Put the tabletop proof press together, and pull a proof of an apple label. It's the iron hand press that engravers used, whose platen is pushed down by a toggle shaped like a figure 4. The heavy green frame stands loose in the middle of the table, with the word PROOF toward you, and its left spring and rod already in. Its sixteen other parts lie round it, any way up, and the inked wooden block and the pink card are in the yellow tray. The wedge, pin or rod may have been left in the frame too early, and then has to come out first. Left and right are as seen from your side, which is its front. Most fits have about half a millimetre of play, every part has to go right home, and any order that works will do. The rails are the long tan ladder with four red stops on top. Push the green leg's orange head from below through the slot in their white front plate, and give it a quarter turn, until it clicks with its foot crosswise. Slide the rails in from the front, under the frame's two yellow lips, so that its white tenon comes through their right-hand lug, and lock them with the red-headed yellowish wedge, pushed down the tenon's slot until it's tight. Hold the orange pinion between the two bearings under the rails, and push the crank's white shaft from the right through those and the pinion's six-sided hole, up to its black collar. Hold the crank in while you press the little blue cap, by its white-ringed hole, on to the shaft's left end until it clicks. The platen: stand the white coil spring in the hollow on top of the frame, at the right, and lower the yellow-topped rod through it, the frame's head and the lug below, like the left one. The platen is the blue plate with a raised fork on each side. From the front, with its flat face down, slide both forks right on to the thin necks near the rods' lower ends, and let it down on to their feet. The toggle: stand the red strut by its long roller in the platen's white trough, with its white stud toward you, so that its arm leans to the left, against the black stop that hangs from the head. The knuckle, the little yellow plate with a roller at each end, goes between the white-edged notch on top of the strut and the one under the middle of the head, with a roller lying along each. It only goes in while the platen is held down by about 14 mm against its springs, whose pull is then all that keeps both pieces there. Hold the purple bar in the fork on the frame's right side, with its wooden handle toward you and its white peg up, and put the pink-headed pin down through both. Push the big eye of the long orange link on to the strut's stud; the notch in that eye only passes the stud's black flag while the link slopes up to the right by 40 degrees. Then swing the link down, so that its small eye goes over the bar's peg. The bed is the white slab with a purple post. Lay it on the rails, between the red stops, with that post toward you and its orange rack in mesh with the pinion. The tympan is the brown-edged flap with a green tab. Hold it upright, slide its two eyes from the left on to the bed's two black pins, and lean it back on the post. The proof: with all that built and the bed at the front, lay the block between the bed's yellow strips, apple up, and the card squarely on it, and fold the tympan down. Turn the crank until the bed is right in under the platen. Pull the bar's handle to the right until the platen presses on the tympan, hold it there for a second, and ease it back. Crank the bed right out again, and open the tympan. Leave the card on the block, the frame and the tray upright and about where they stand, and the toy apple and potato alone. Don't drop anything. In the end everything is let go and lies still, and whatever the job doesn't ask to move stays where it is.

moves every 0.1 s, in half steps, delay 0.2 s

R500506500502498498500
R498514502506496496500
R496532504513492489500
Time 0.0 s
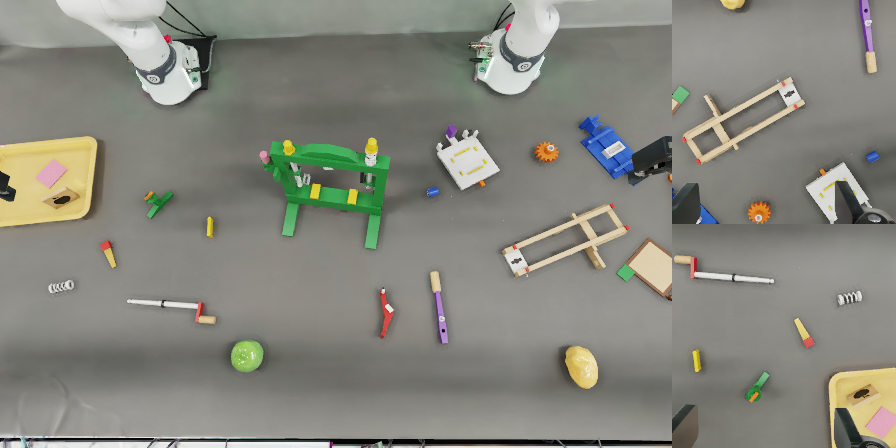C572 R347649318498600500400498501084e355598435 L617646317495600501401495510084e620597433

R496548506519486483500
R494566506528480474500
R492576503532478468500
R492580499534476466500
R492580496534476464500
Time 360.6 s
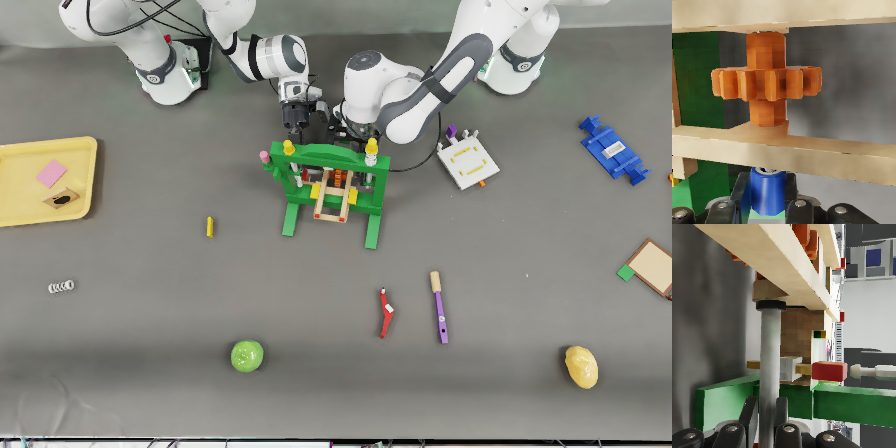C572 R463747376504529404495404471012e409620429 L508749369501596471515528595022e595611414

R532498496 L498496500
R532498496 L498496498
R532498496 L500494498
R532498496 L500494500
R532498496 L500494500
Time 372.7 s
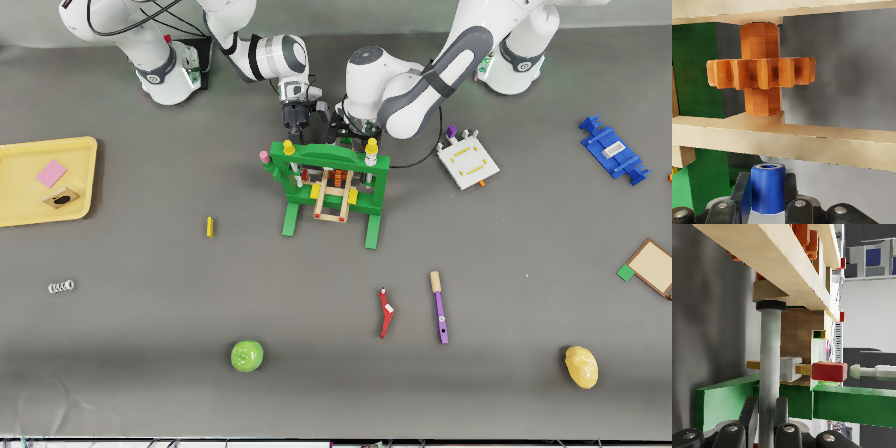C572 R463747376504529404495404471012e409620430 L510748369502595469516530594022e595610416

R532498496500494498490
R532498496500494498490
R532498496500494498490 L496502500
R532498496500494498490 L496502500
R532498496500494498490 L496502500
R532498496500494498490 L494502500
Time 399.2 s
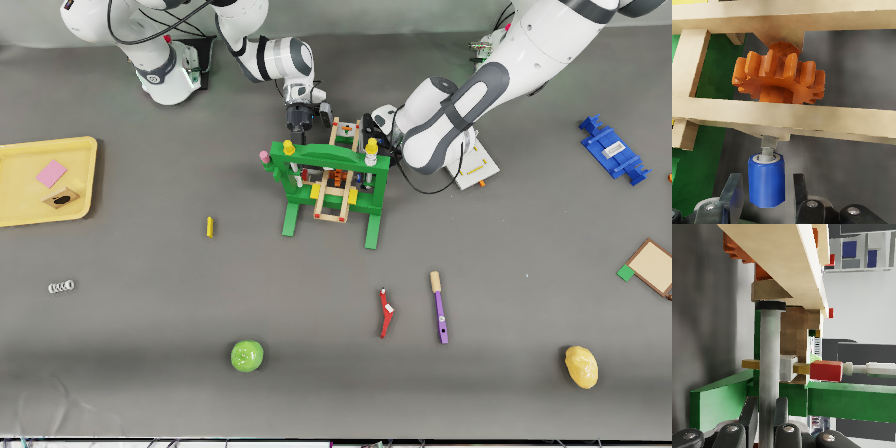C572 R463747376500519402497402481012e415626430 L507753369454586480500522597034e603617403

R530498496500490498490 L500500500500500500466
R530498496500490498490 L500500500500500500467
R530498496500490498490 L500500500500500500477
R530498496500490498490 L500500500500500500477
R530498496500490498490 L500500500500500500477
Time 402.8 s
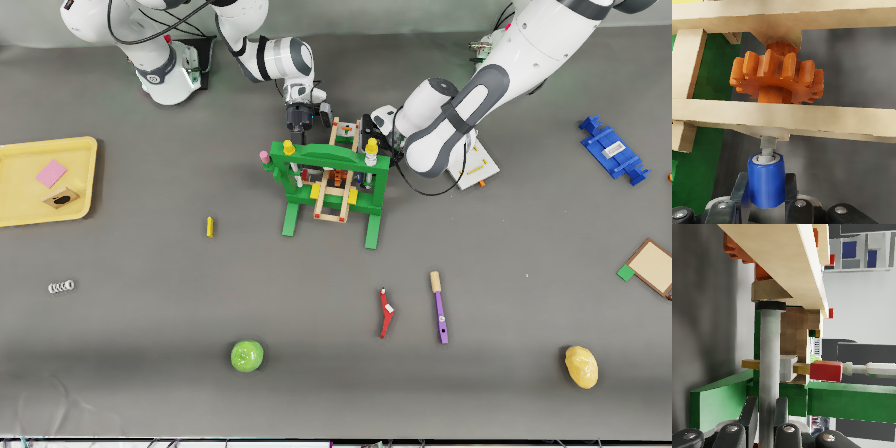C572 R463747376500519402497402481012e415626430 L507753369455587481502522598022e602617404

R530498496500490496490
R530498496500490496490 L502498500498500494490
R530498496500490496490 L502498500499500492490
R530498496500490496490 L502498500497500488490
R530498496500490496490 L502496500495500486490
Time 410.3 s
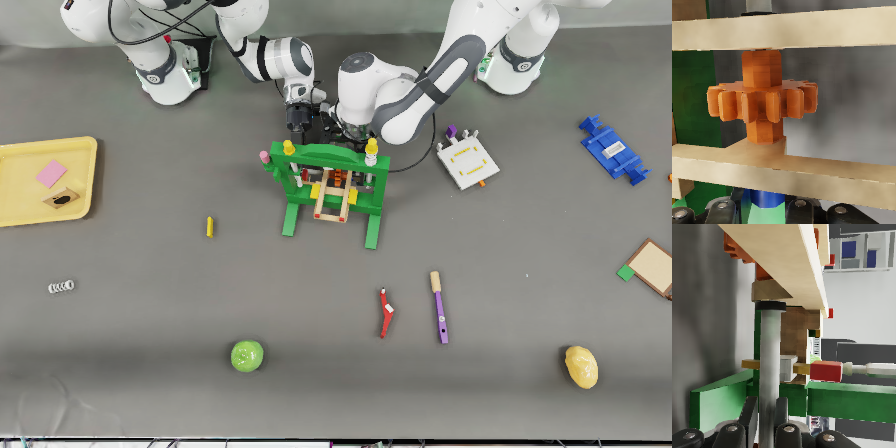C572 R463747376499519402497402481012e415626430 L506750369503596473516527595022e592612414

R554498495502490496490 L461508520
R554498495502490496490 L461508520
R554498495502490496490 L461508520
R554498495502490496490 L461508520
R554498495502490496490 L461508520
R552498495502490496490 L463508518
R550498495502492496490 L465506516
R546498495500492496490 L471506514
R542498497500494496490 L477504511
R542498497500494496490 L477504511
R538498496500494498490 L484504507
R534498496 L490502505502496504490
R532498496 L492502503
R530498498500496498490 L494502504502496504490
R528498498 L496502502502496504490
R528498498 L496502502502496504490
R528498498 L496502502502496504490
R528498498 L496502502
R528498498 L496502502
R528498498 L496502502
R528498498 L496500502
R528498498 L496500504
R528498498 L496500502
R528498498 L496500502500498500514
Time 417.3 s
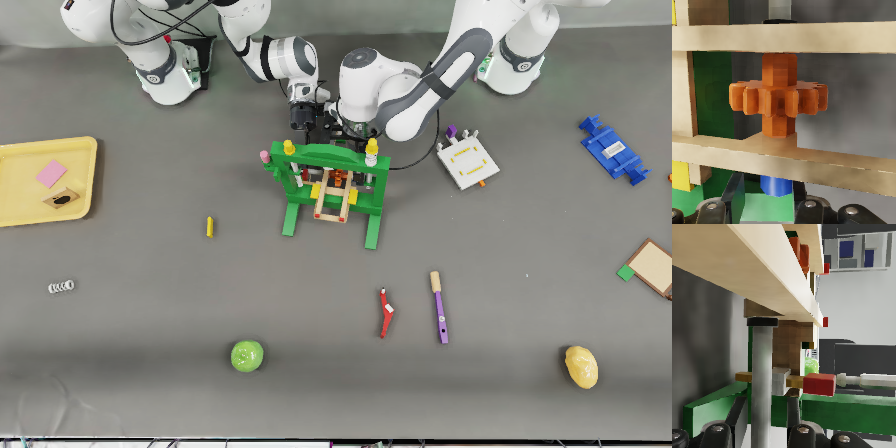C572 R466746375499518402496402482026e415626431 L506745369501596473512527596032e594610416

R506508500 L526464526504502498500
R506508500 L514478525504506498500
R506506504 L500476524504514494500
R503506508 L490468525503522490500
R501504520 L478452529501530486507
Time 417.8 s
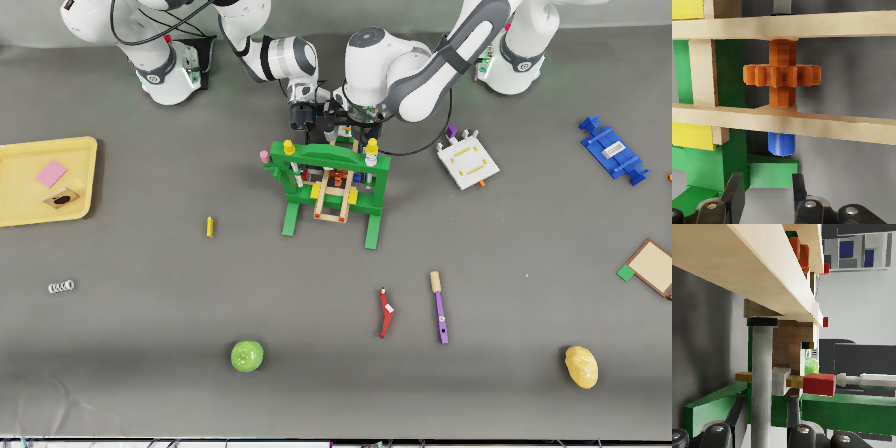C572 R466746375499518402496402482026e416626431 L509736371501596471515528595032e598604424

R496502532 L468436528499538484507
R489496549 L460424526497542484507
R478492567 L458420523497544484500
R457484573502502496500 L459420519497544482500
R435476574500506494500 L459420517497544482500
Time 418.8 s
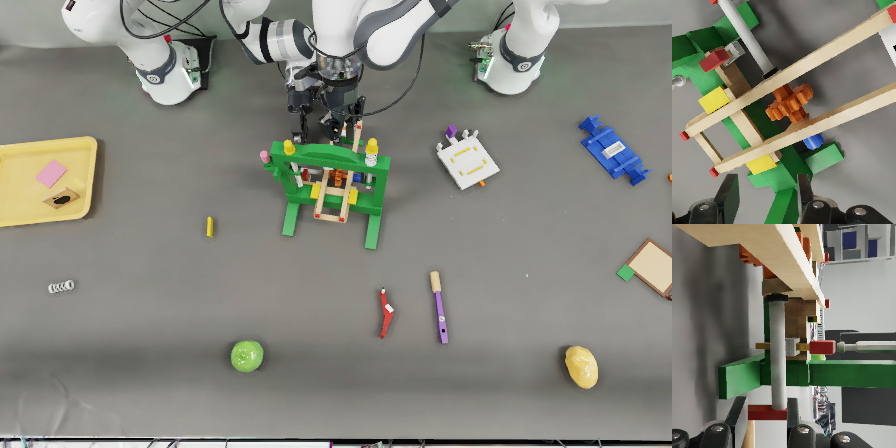C572 R461745389496520402490402480026e416624435 L495711377503592462567527569039e597600433

R391468481504530472519 L462450502503530486500
R383474481506532470519 L458452499503534486500
R397480487506526476518 L466466500505526490500e489508487
R391478485504530472505 L458462493503530488500
R383476485504534468500 L455458489503534486500
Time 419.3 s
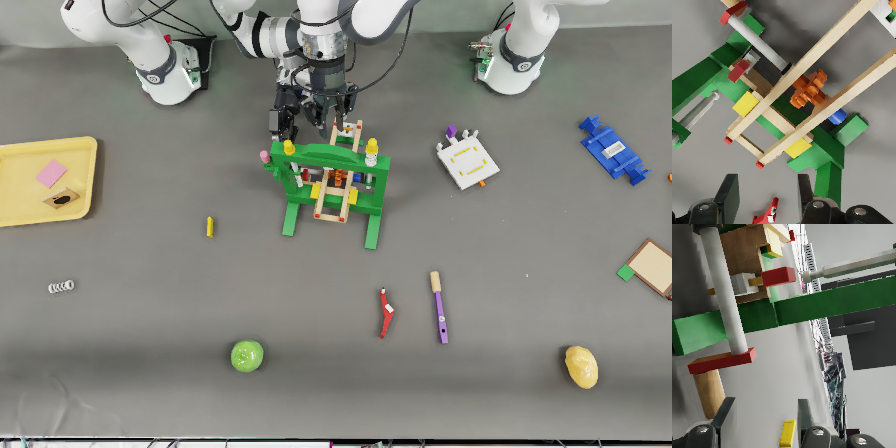C572 R448741386481522404472405484043e411619435 L488699376503590457584521550039e596600434

R398480492504528474500 L463470488505528488500
R393478487504530472500 L457466481503530488500
R383476485504534470500 L451462475503534486500
R396480489504528474500 L459474477503528488500
R391478485504530472500 L453470475503530488500
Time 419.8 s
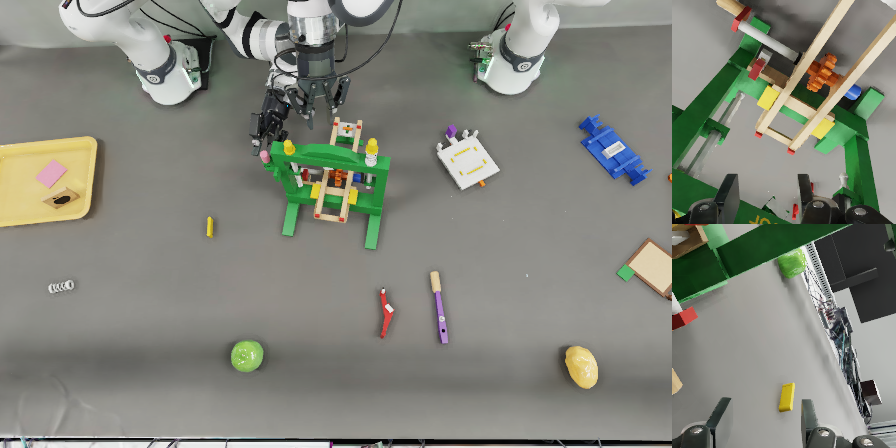C572 R435739382468528409456411488045e404614434 L482689375501589455593515532039e595601434

R383478485504534470500 L450466471501536488500
R394480491502528474500 L457476475503528490500
R389478485502532472500 L456470473501530488500
R381480484502536470500 L454464471501534486500
R394484489502530476500 L459474477503530490500
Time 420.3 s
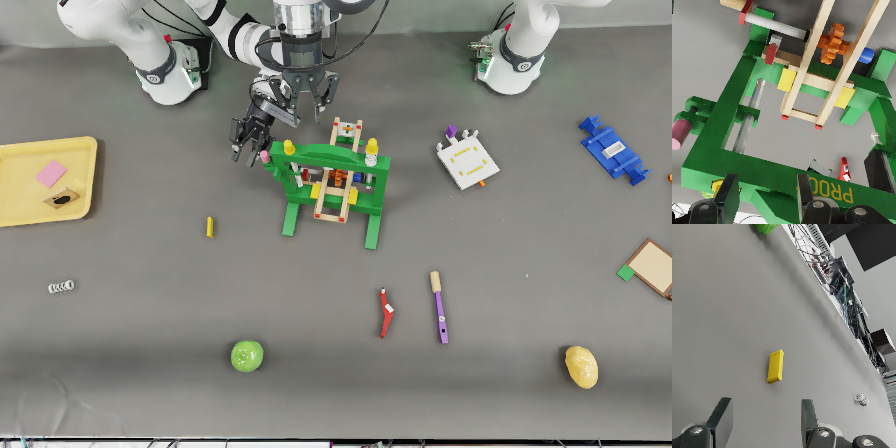C572 R423737377458536417441419495045e395608435 L476681371498588452599508512039e593603431

R389482485502532474500 L459474477503528490500
R383484485502536470500 L463476476503526490500
R396488493502530474500 L469484480503520492500
R390486489502532472500 L473492484504516494500
R384486489502536470500 L477498487504514496500
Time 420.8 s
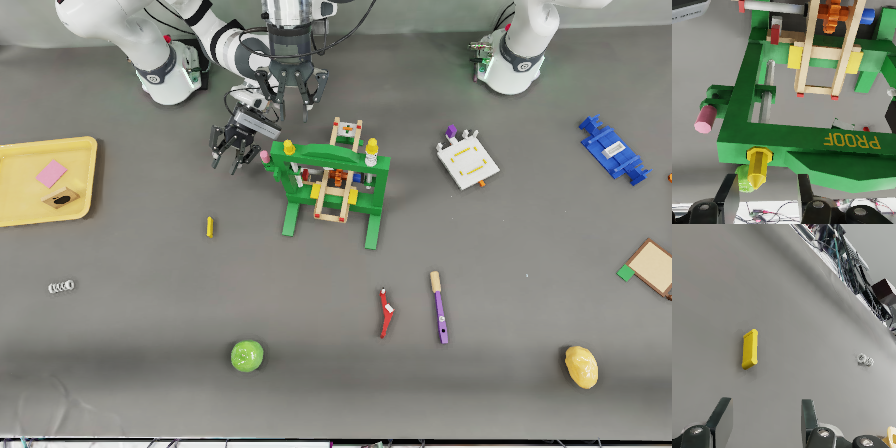C572 R411736371450544426430429505045e386603437 L470673368496586450600501493039e591604429

R398490496500532474500 L483504489504510496500
R392490491500534474500 L487508489504506498500
R390492491502538470500 L489510491506502498500
R402494498502532474500 L491512491506502498500
R398494494502534472500 L491512491506500498500
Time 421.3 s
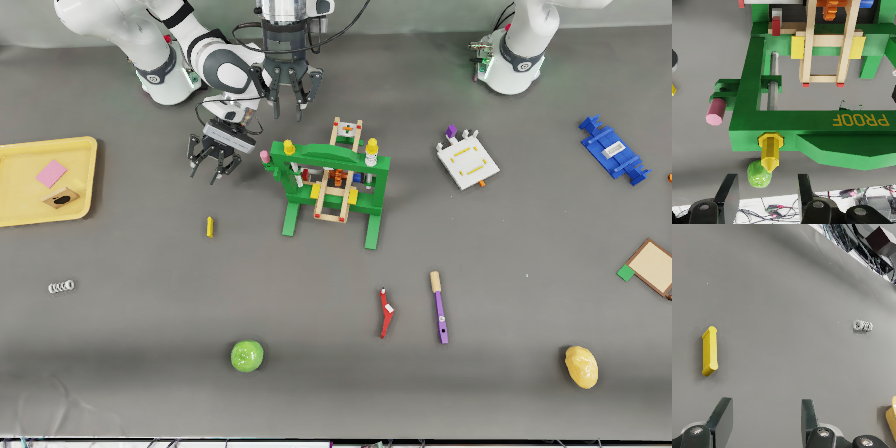C572 R398734364445553435422440517045e378599440 L468670367494586450599499486039e590605428

R394494491502536472500 L491512491
R406498498502532476500 L491512491
R402498494502536474500 L492510494
R402500492504536472500 L496506498
R414502497504532474500
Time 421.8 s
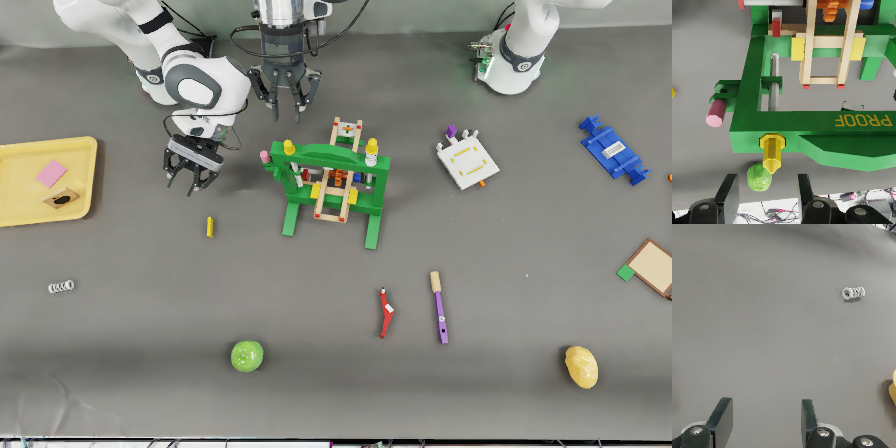C572 R385733357443562446418452531045e371597441 L467671366495587451599498486039e589607426

R412500490504534474500 L502496502
R411500484504536472500 L504492502
R425500487506532476500 L506494502
R421502479506532474500 L506496500
R421504475506534472500 L506498498
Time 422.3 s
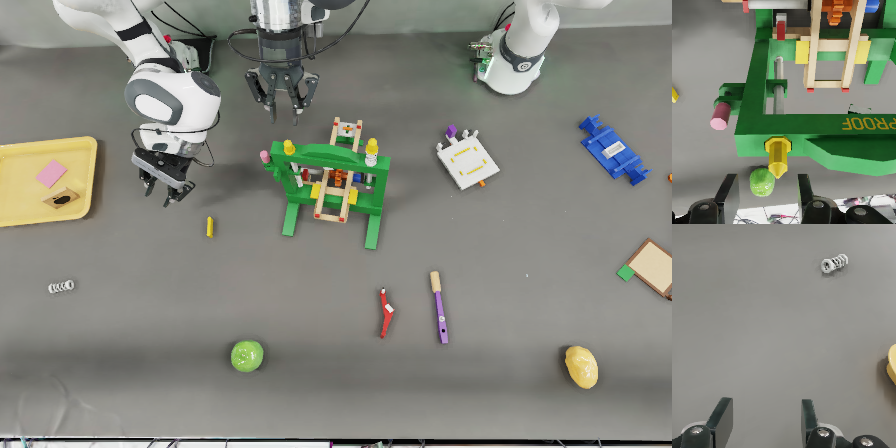C572 R371734350444571458419464546045e365597442 L466672366494588453599499486039e588608424

R429506479504530474500 L506498498
R426508473506532474500 L506498498
R426514471506534472500 L506498498
R434518472506530474500 L506498498
R432522466506532474500 L506498498
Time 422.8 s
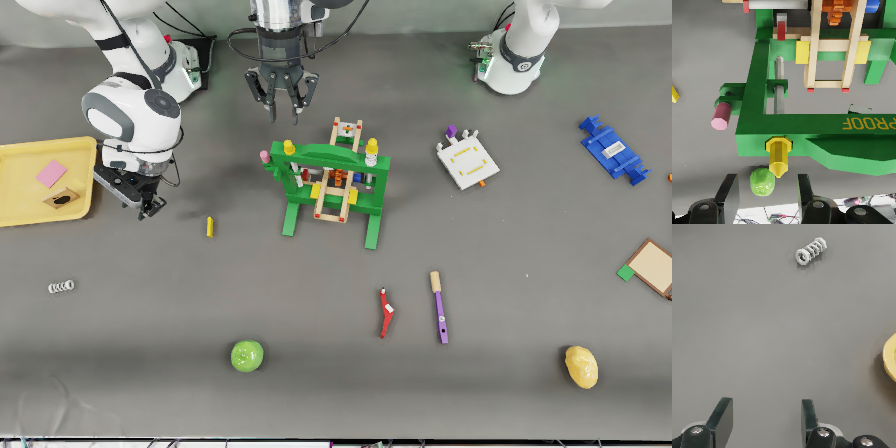C572 R359732342449580468424475559045e361597440 L466672366494588453599499486039e588608424

R430526462508532472500 L506500498
R438528464508530474500 L506502498
R435528458506532474500 L504504500
R433528456506534472500
R437528458506530474500
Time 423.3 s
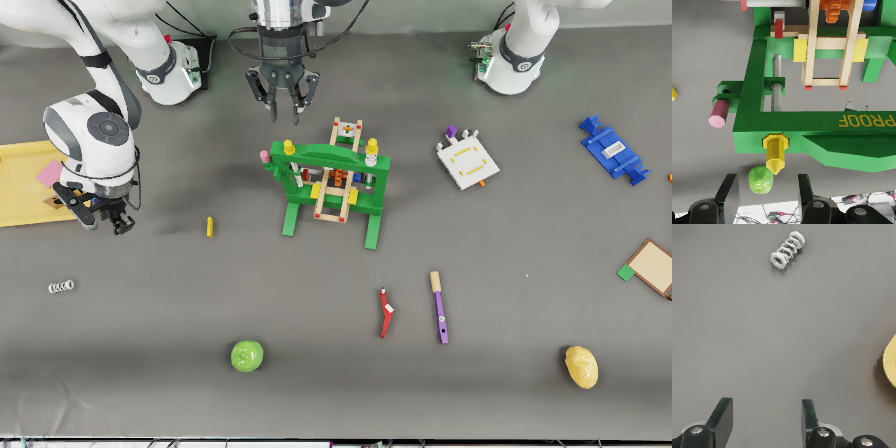C572 R347732333457588478432485572045e358598434 L467671366495587452599498486039e588608424

R433526454506530474500
R431528450504532474500
R437526454504532474500
R435528450504532474500
R433528448504532472500 L496500500
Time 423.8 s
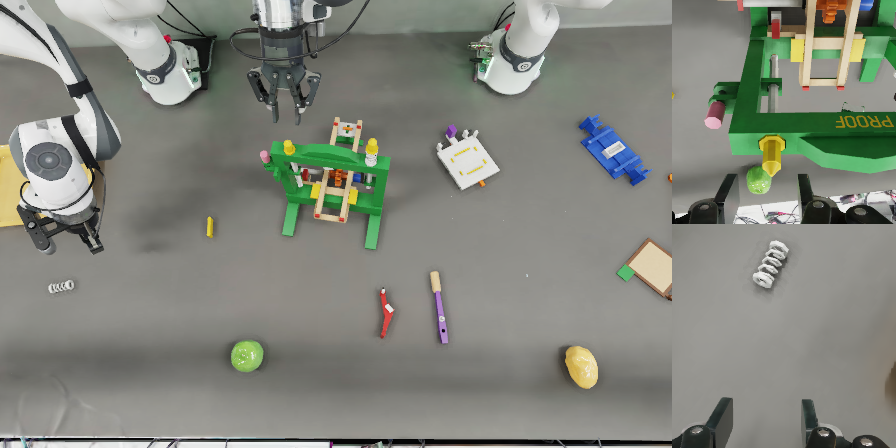C572 R335733323468594487444492583045e355602425 L467672366495587452599498486039e588607425

R435526452506532474500 L496500500
R433526450508532474500 L496500500
R437526450508532474500
R445524452508530474500
R460522467505524480500
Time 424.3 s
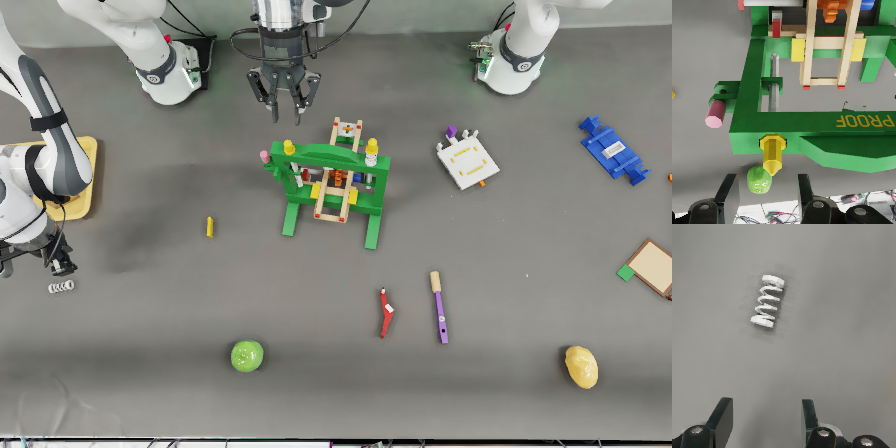C572 R323735311480598492459499591045e350607415 L467672365495587452599498486039e588607425

R468522474505520482500
R475520480505518482500
R477518485505518482500
R477516487505516484500
R479514491505516486500
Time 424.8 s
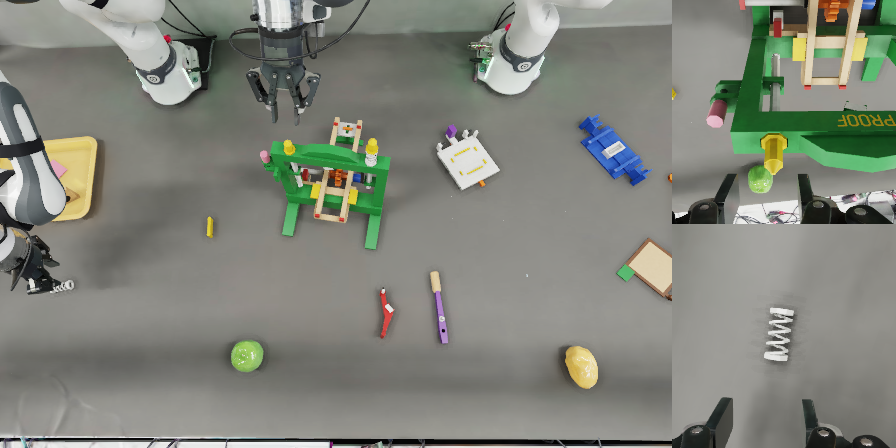C572 R316737303489599495470501595045e346614408 L467672365495587452599498486039e588607425

R482514495505514486500
R486514497505512486500
R488514499505512486500
R486514499505512488500
R488514501505510488500
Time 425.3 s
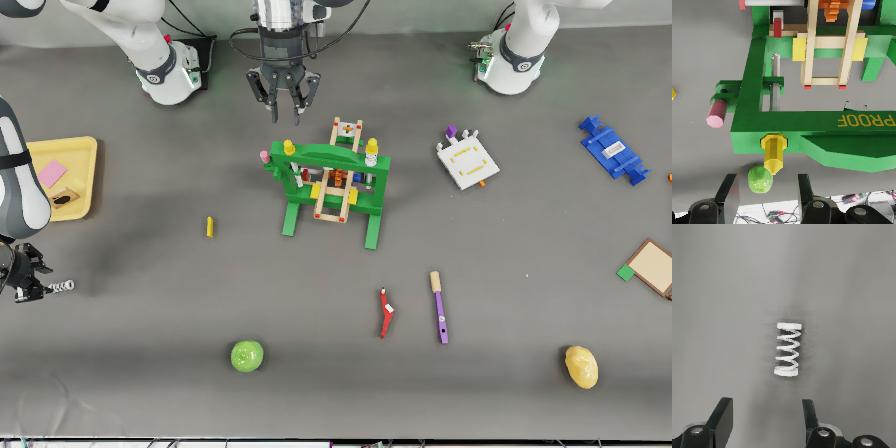C572 R312737299493600496476502597045e343617404 L467672365495587452599498486039e588607425

R492514505503508490500
R496514508503508490500
R499512512503506490500
R501512514503506490500
R499510514504506492500
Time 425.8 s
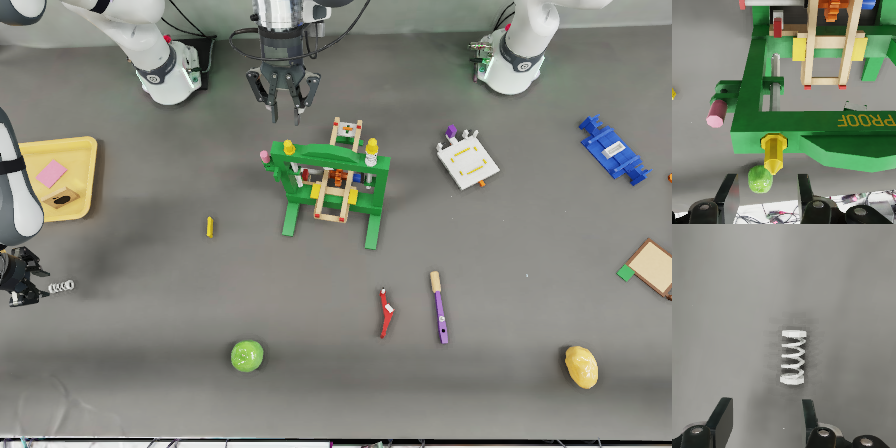C572 R311738297494600497478502597045e342619403 L467672365495587452599498486039e588607425

R499510516504506492500
R497508512502506494500
R497506508500504496500
R500504504
R502502502
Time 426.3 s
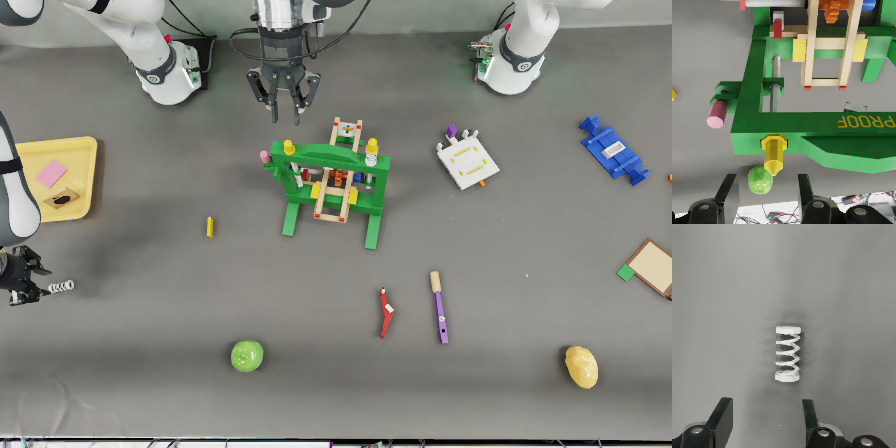C572 R310739299497600498480501598045e341619403 L467672366495587452599498486039e588607425

R504500502
R504500502
hold
hold
hold
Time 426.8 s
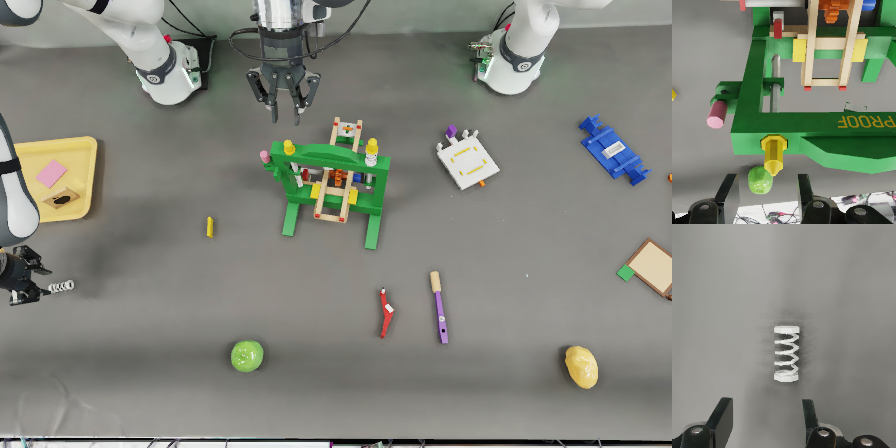C572 R310739299498600498481501598045e340619403 L467672365495587452599498486039e588607424

L498508496
L499516492500502502500
L499532484500502502493
L499546480498504502493
L501544482498504500493
L501544482
L499538480
L497534480
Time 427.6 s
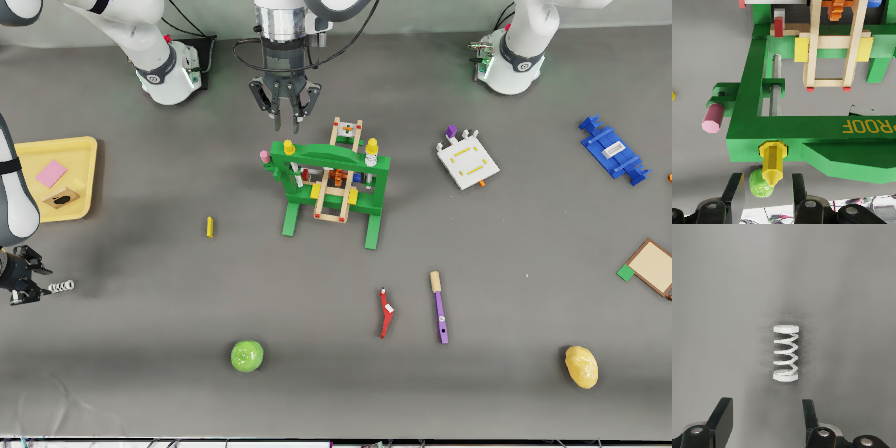C572 R311739299498600498481501598045e340619403 L467676363494588452599499485032e588608424

L495530480
L495526480
L493524480
L493522482
L493520482
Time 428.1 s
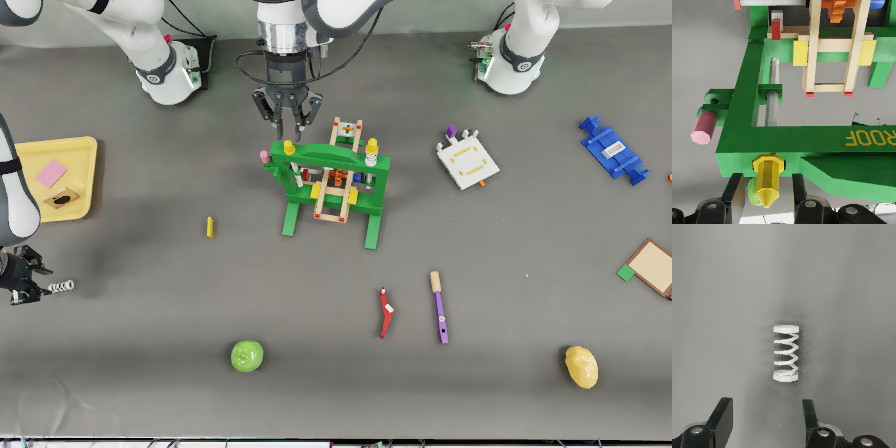C572 R311739299498600498481502598045e340619403 L467681362494588453599499485032e588609422

L493520484
L495516486
L495514488
L495510490494502502500
L495508492494502502500
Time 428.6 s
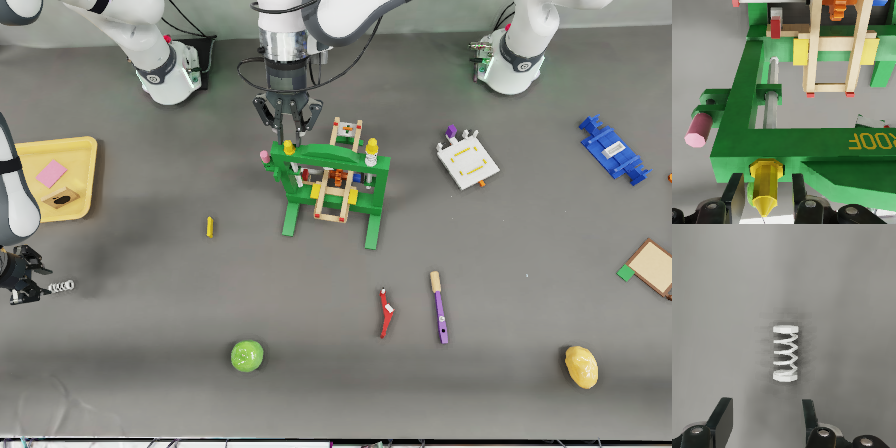C572 R311739299498600498481502598045e341619403 L467683360494588453599499485032e588610421

L495508492494502502500
L497508490494502500500
L497508492
L496506496
L496502500
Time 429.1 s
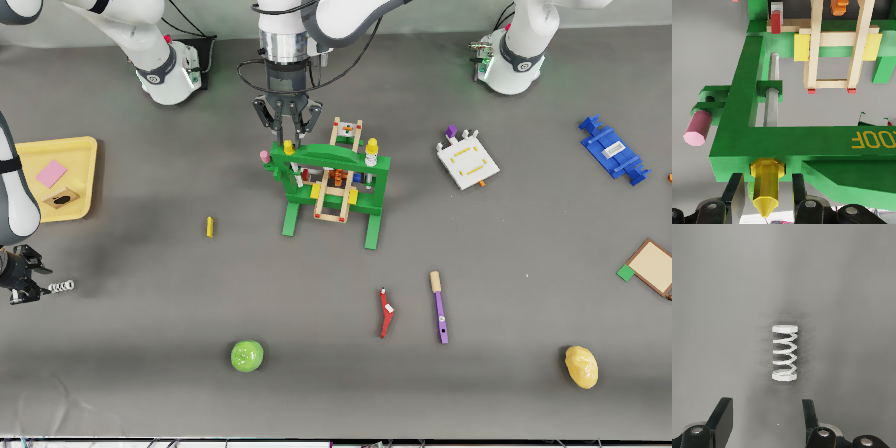C572 R311739299498600498481501598045e341619403 L467684359493587451599499485032e588610420

hold
L500496502
L500496500
hold
hold
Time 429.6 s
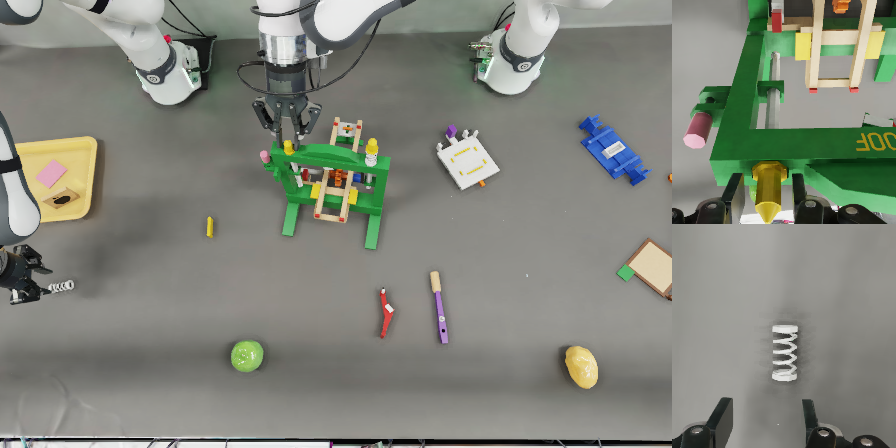C572 R311739299498600498481501598045e341619403 L466685359493587451599499484032e587611420

L502500500500500500467
L502500500500500500468
L500500500500500500469
L500500500500500500483
L500500500500500500483
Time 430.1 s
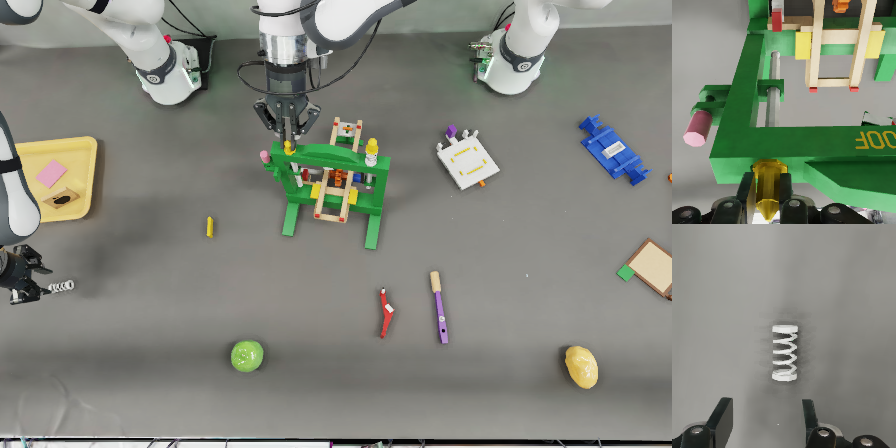C572 R311739299498600498481501598045e341619403 L466685359493587451599499484016e588610420

L500500500500500500483
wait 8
L500498500
L500496500
L500490500
L500484500
L500478500
L502474500
L502472500
L502468500
L504464500
L504462500
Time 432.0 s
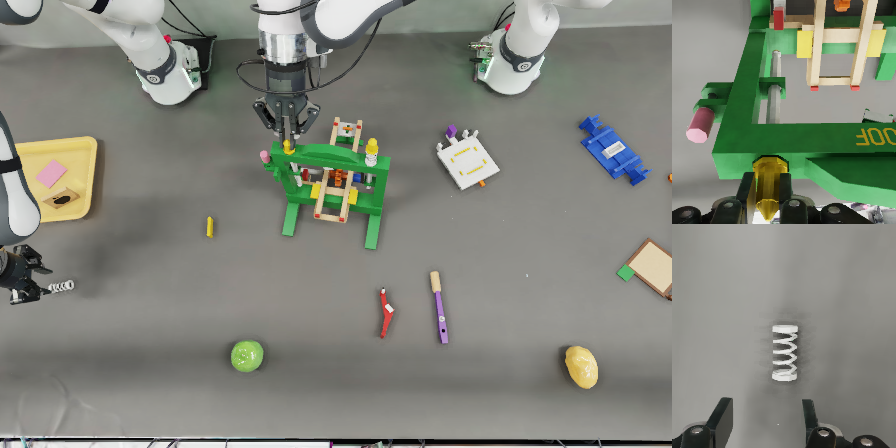C572 R311739299498600498481501598045e341619403 L466684359492587451599500484016e588610420

L504460500
L504458500
L504460500
L504460500
L504458500
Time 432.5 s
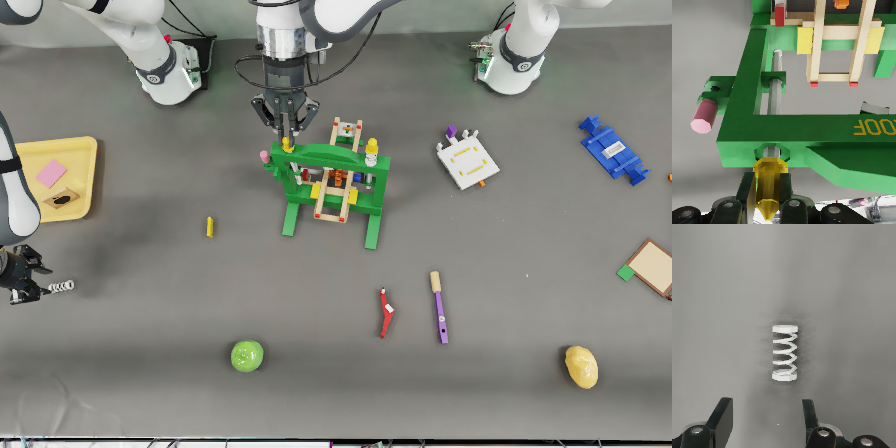C572 R311739299498600498481501598045e341619403 L466681359492587451599500485016e588610420

L504460500
L504458502
L504458502
L504458502
L504456502
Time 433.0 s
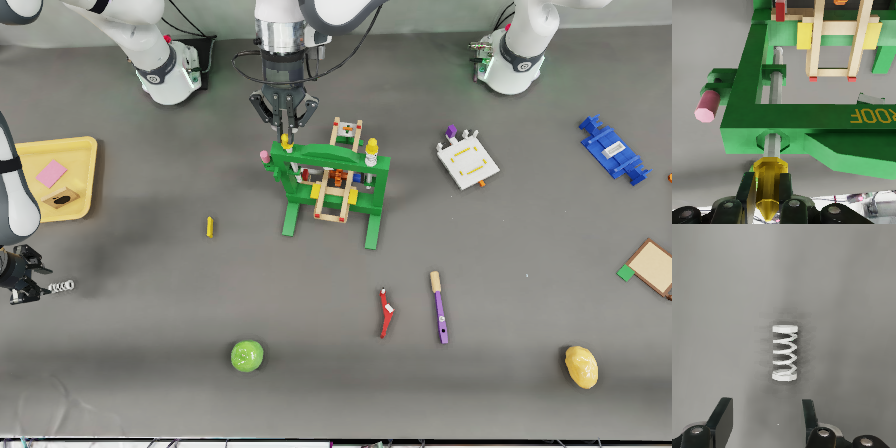C572 R311739299498600498481501598045e341619403 L466678359493586450599500486016e588610420

L504454502
L504454502
L504450502
L504448502
L504448502
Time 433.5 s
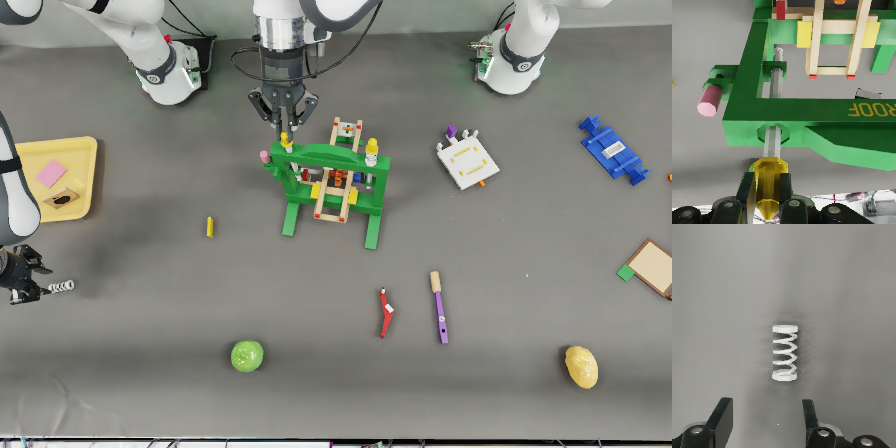C572 R311739299498600498481502598045e341619403 L466676358493587450599500486016e588610421

L504446502
L504444502
L504446502
L504446502
L504446502
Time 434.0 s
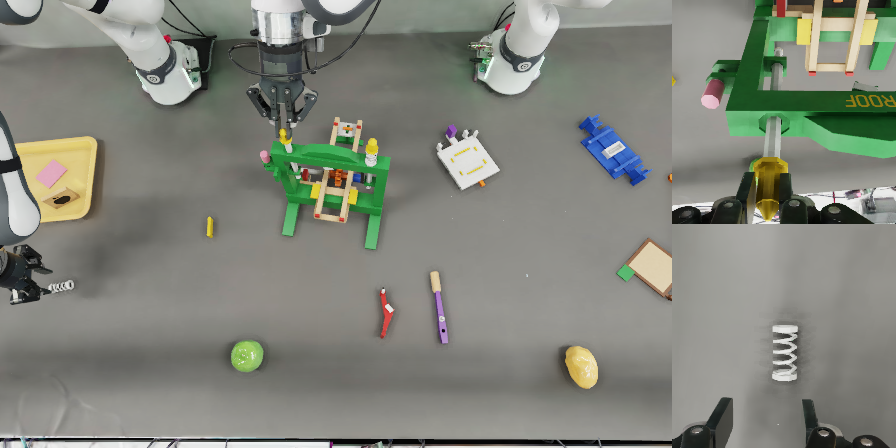C572 R311739299498600498481502598045e341619403 L466673358493587451599500486016e588609421

L504448502
L504446502
L500500500500500500490
L500500500
hold
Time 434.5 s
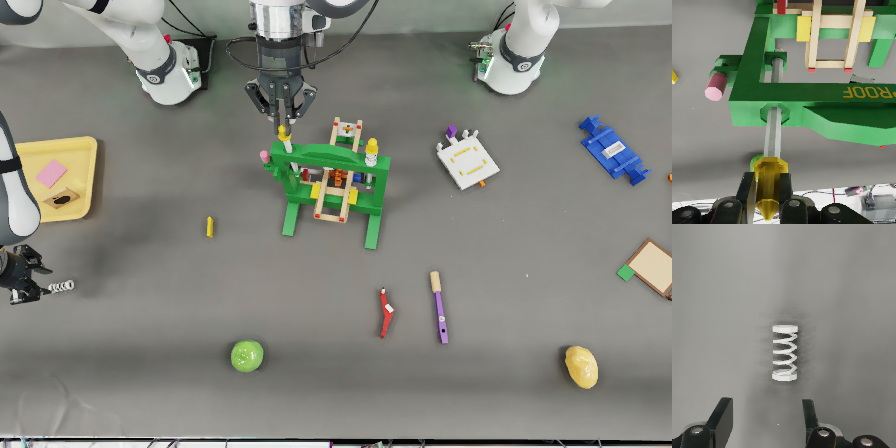C572 R311739299498600498481502598045e341619403 L466670358493587451599501486016e588609421

hold
L500500500
L500498500
L500492500
L500484500
L500478500
L500474500
L500470500
L500464500
L500458500
L500454500
L500448500
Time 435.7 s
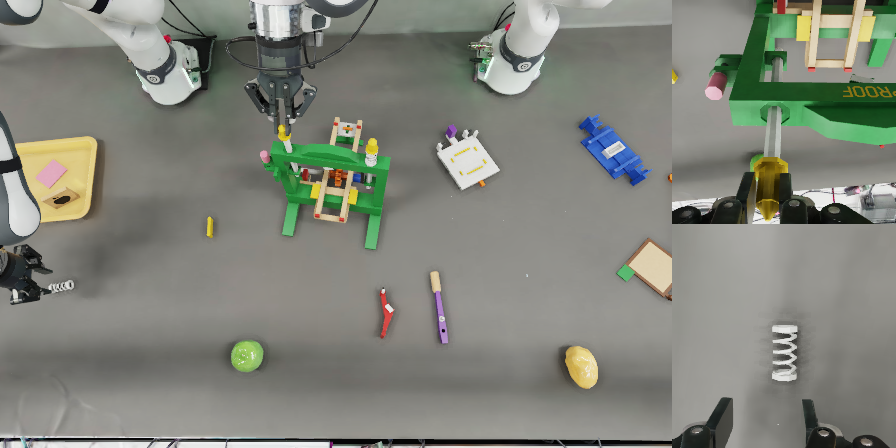C572 R311739299498600498481501598045e341619403 L466669358493587451599500486016e588609422

L500444500
L500444500
L500444500
L500446500
L502454502
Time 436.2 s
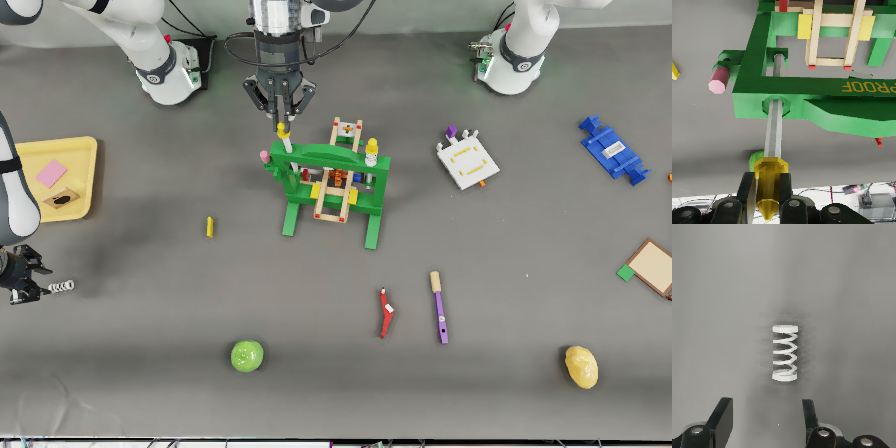C572 R311739299498600498481502598045e341619403 L466666358493587451599501487016e588609422

L502450502
L502444502
L502440502
L500434500
L500432500
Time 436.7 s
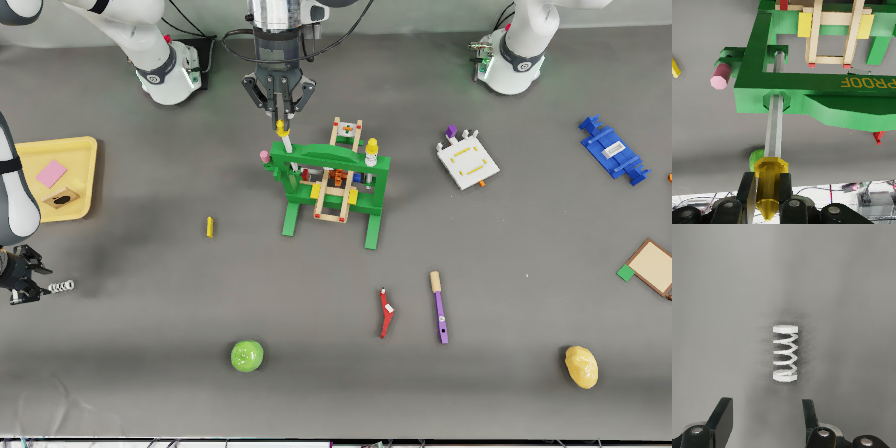C572 R311739299498600498481502598045e341619403 L466665358493587451599501488016e587609422

L500438500
L502444502
L502456504
L502466506
L503468508
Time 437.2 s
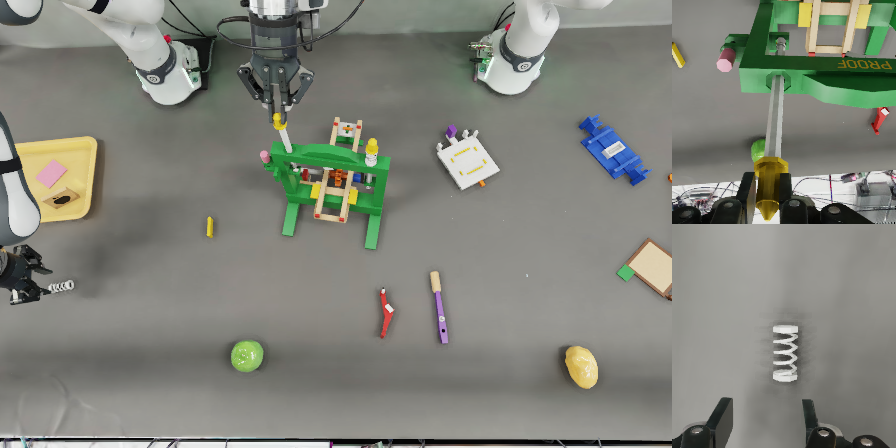C572 R311739299498600498481502598045e341619403 L466657357492586450599502488016e587609423

L503468508504504496490
L503470508504504496490
L503468510504504496490
L503470510504504496490
L503472512504504496490
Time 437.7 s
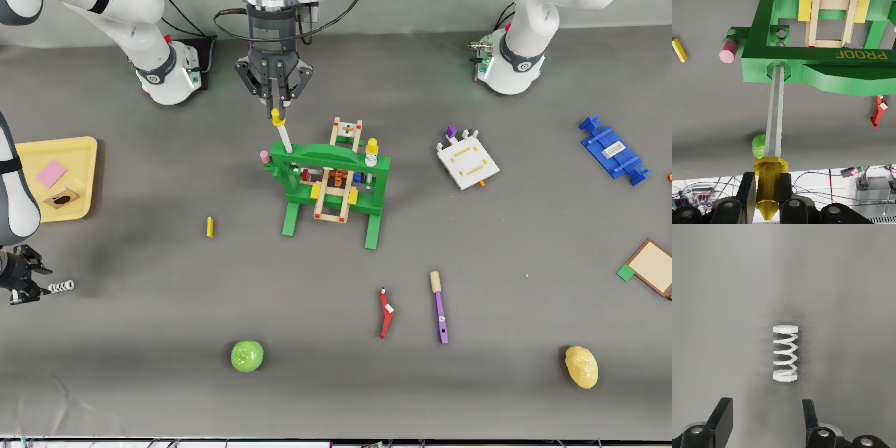C572 R311739299498600498481502598045e341619403 L466654357492586449599502488016e587609424

L503472512504504496490
L503470512504504496490
L503472512504504496490
L503470512504504496490
L503470512506504496490
